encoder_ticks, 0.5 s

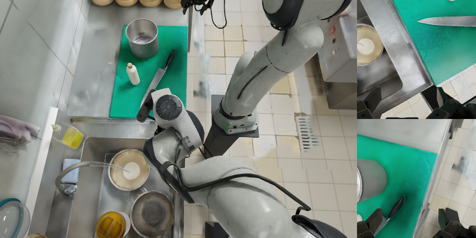R joints -18 -15 -55 -139 6 132 -3, 197 -755 241, 29 3 -96, -91 -29 -29, 88. L joints -60 5 0 -130 -7 149 -30, 297 -206 213, 8 -26 -96, -42 -89 20, 88. Camera 232 110 1079, 1 -35 -94, -100 -4 0
1848,1873,1420,469,2113,3555,2016,88,1367,2100,2047,567,1973,3748,1702,88

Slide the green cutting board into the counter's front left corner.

1835,1888,1429,485,2091,3540,2040,88,1374,2084,2046,559,1972,3731,1710,88
